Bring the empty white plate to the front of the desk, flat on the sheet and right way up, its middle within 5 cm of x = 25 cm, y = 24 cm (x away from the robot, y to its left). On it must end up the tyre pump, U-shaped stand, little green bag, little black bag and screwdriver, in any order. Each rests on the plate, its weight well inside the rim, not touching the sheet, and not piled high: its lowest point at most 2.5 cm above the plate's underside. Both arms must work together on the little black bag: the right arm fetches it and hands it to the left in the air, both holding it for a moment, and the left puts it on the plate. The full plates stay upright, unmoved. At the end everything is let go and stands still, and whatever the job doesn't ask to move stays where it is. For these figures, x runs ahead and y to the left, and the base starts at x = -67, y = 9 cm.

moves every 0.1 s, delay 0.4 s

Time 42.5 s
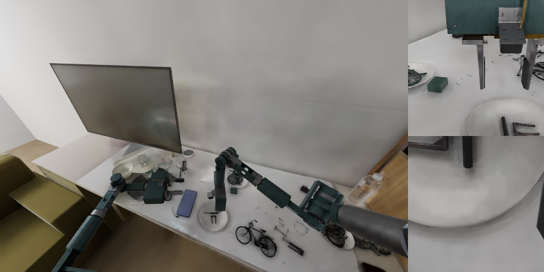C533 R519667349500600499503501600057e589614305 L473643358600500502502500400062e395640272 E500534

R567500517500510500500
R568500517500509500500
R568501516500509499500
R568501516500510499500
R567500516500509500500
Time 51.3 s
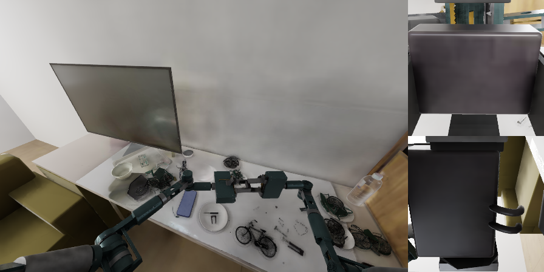C533 R552643358400500499500600500058e600639278 L553643358600500501501500400040e426624293 E500534

R526522465514486470500 L459520490500501528490
R525523464514485469500 L460523484501501535490
R525522464514485469500 L461526484502501538490
R525522464515485468500 L461525484502502540490e481463528
R525523463515485468500 L461524485502501540490e507486510
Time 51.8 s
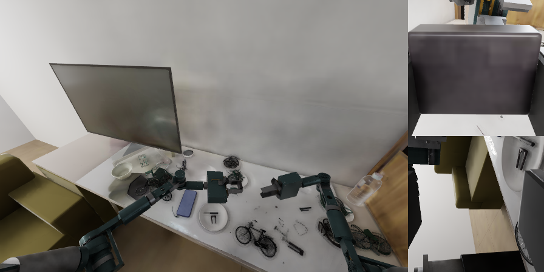C533 R569649348405530488528595516040e614638276 L542646357599514502502499400040e412625296 E500534

R524523464515485469500 L466520486501500537490
R524524465514485469500 L467519485501500537490
R523526466514485469500 L467519486501500537490e548502498
R521528467514485470500 L469519484500501536490e555506491
R516523474511488476500 L475517485499500530490
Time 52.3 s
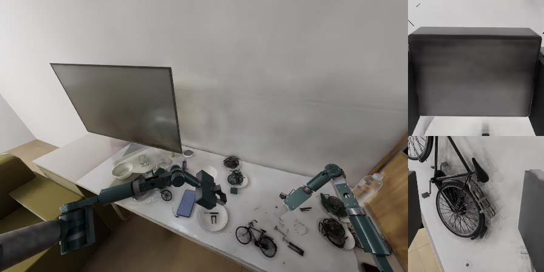C533 R582661330444581482565556551040e632636266 L521660349566575501501500400040e397610310 E500534

R512518480508491482500 L481513487500500524490
R518510487503494488500 L490506494500500513490e524504491
R511502494501497495500e516474511 L501501497e510504494
hold
hold
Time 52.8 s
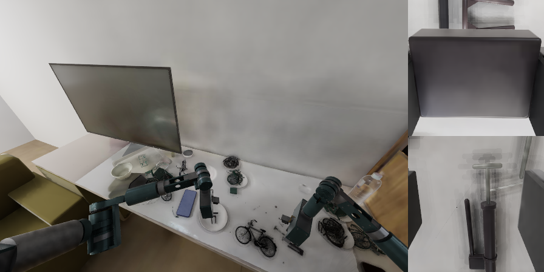C533 R590674315492600498566507575040e652626258 L503670341507600501501501400040e418609309 E500534

hold
hold
R505509495496499496500 L499510499
R511518489492498491500 L498520497
R506521492495498495500 L498522497e505520483
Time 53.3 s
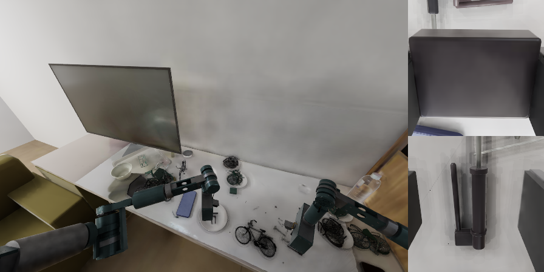C533 R593676312499600500563500578040e664611265 L502672340500600500501500400040e424611307 E500534

R500522497 L499520499e508522479
R500514498500500500460 L501513496
R500505498499500500460e502494504 L501505498
R500501500500500500481e503493506 L500501500501501500514
R501500500500500499481 L500500500501501500513e504505493
R501500500500500500481 L500499500500500500511e504505494
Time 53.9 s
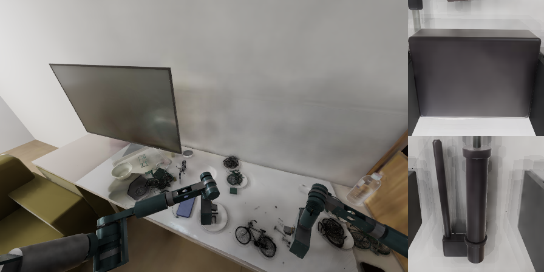C533 R597685310507600494562500579030e661613265 L501681340500600500501500400040e425617302 E500534

L501500498
hold
hold
hold
hold
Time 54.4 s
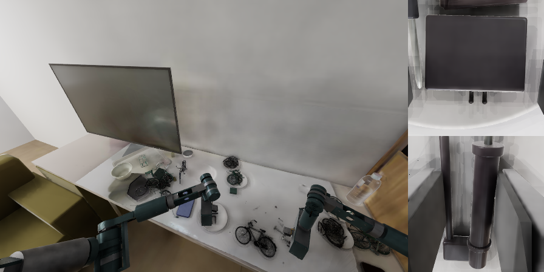C533 R596686310507600494561500579019e661612266 L501681340500600501500501400053e426618300 E500534

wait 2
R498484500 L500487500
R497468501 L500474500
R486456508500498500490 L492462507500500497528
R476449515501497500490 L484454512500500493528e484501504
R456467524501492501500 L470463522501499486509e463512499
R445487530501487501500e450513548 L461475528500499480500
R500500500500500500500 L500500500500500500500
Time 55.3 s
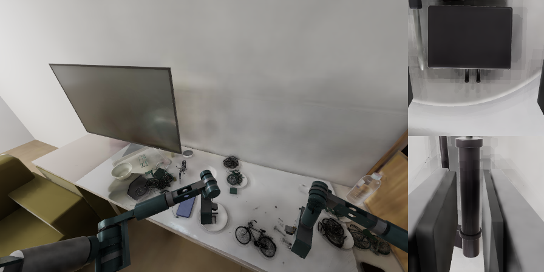C533 R596678309508599492561501579005e661611269 L501674339501600500500500400062e425618300 E500534

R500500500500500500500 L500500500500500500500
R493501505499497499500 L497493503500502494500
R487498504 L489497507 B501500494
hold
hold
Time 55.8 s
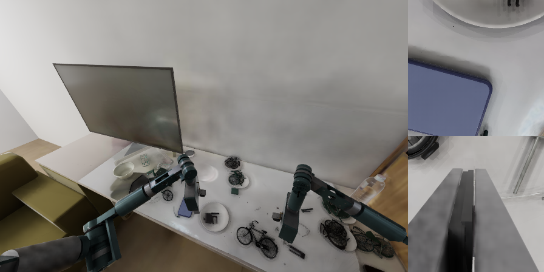C533 R584667316508599494555500583000e651613282 L493662346516599500500500400080e414620301 E500534

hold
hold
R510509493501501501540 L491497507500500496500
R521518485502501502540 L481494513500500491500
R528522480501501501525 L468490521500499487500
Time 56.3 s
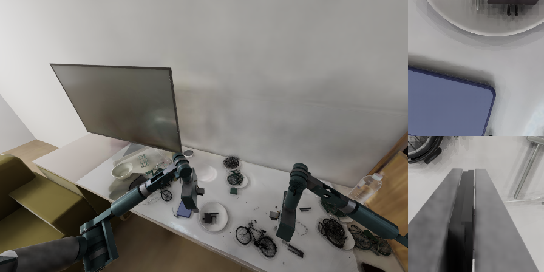C533 R580667318508600494553501585000e649614283 L490661347519598501501501400080e410621300 E500534

R527522480501501501500 L459488524499499484500
R516513488e520485486 L456486527500499483500
R506503495e508488500 L457487527500499483500
L465490522500499486500
L472492517500499490500
L486496508500499495500
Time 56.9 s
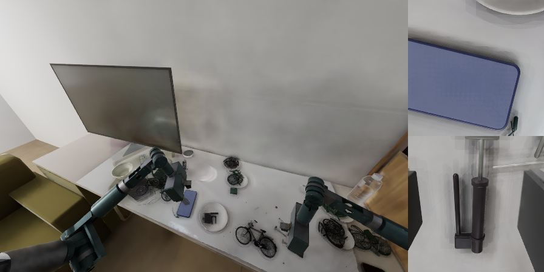C533 R591676311505600496554500584039e660610272 L477656356540591500500500400080e397624297 E500534

L496499503
hold
hold
hold
R507509495500501500500
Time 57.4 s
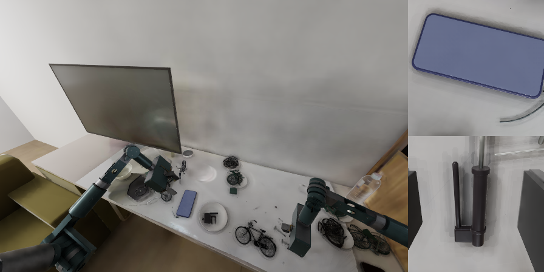C533 R591676310505600496554500584039e662608272 L463651364557582501501500400080e386625294 E500534

R515517490500502500500
R512522491
R506523496
R501513497e501498500
R501503498e502495502
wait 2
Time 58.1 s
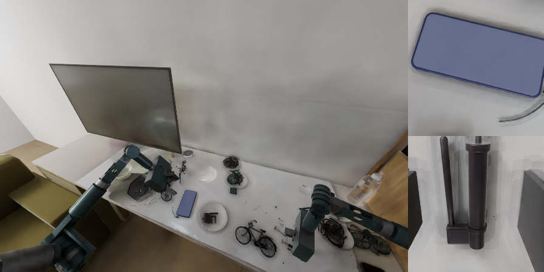C533 R595683308505600497556500583039e665606268 L463652364557582501501500400080e386626294 E500534

hold
R500501500
R499503500
R500504499
R500503500
R500503500e502494504
R500503500e502493505
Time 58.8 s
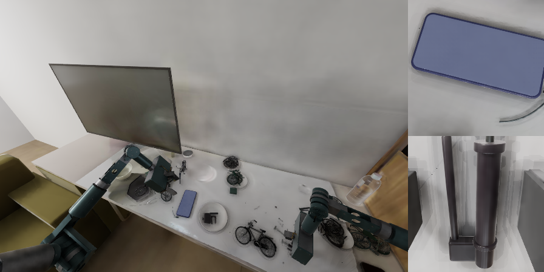C533 R595686307505600496556500583039e665606268 L463652364557582501501500400080e386626294 E500534

R500500500
R500500500
R500500500
R500499500
R501498499
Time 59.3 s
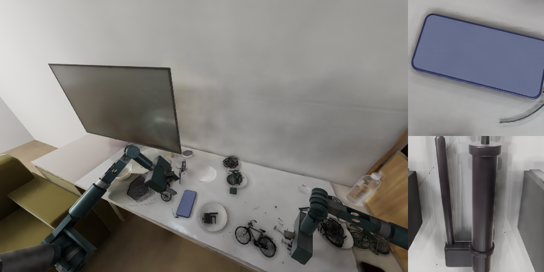C533 R595687308505600497556500583039e666605269 L463652364557582501501500400080e386626294 E500534

R501498499
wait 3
R500500500500500500495
R500500500500500500495
R500500500500500500490
R500499500500500500490
R499499500500500500490
R499500501500500500490
R500500500500500500490
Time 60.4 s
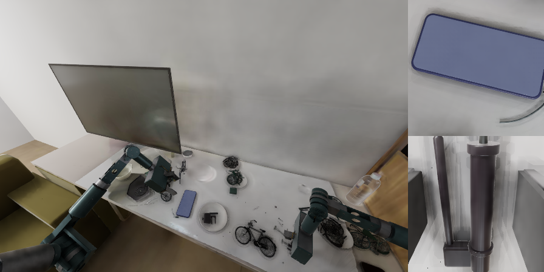C533 R595687308505600497556500583032e666605269 L463652364557582501501500400080e386626294 E500534

R500500500500500500490
R500500500500500500491
R500500500500500500495
R500500500500500500495
R500500500500500500495
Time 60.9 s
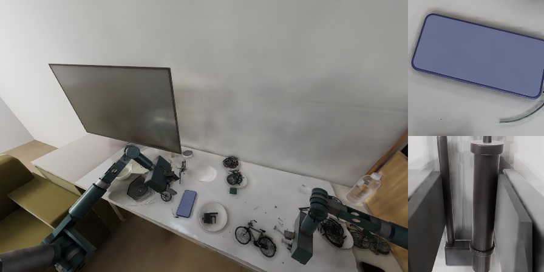C533 R595687308505600497556500583020e666604269 L463652364557582501501500400080e386626294 E500534

R500499500500500500505
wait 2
R500499500
R500497501
R500495501
R500494500
R500496500e502493505
Re502494504
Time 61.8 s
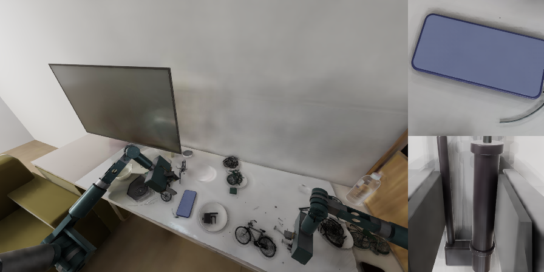C533 R595686308505600496556500583020e666604269 L463652364557582501501500400080e386626294 E500534

hold
hold
hold
R498485501
R497470502
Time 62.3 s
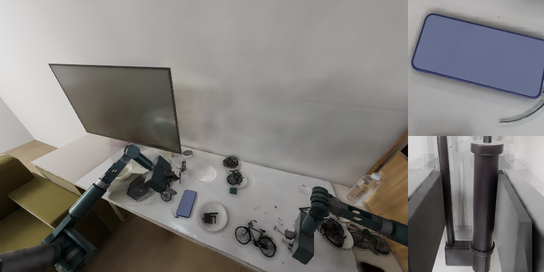C533 R595685307505600496556500583020e666602270 L463652364557582501501500400080e386626294 E500534

R484460510501498500500
R472455518501496500500
R454471526501491501500
R445489532501489501500e451516548
R440497532500488501500e446514546
R441498532500488500500
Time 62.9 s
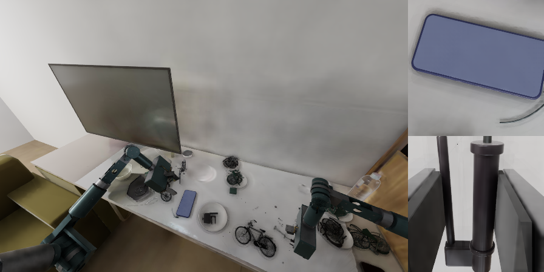C533 R592672309507600495554500584020e663602276 L463652364557582501501500400080e386626294 E500534

R440499531500488501500
R441499530500488501500
R441499530500488500500
R441498531500488500500
R441498530500489501500
